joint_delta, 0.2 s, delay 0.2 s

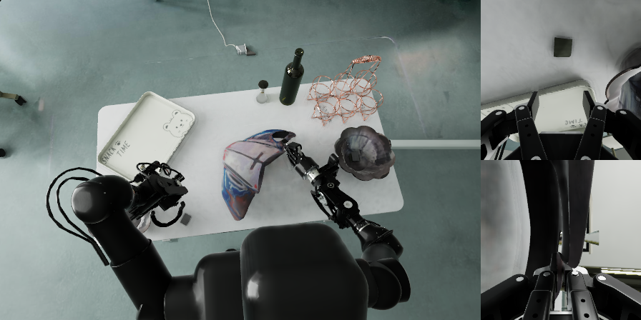R joints 16 -13 49 68 -50 2 8, 481 -144 82, 85 44 -27, 29 3 96, 9. L joints -116 26 63 -113 -17 22 23, 332 306 127, 30 22 -93, -59 81 0, 60. Camera 74 49 1166, 31 -1 -95, -8 -100 -1

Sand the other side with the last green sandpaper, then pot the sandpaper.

R498515484430464521584509 L500500500500500500500501
